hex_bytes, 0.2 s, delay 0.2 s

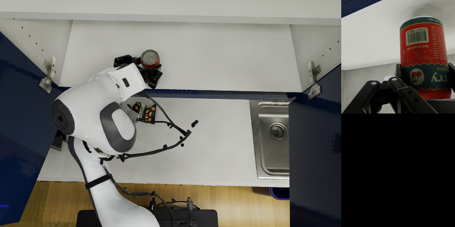R -61 593 376, 42 56 71, -86 -1 52, 58. Camera 1327, 0 94 34, 100 0 0

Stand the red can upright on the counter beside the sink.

8A07077548307FB829CB5
